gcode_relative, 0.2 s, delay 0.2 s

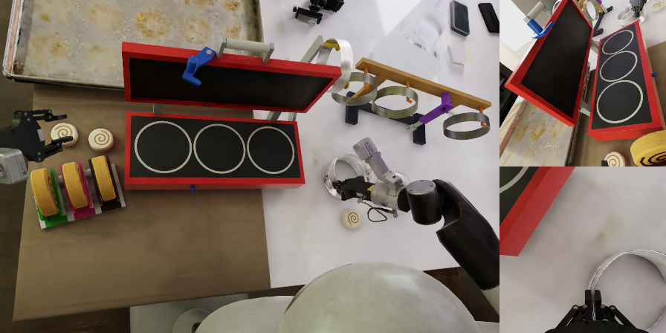R 354 -327 51, 41 23 -88, 49 -87 0, 3. L 438 339 212, 49 -74 -47, -80 -17 -57, 34. Camera 153 203 864, 29 -31 -91, -11 -95 29

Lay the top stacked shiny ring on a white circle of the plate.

T1 G91 G1 X-0.3 Y0.3 Z12.6 A0.0 B0.0 C0.0 S0.0
T2 G91 G1 X0.0 Y0.0 Z0.0 A0.0 B0.0 C0.0 S33.1
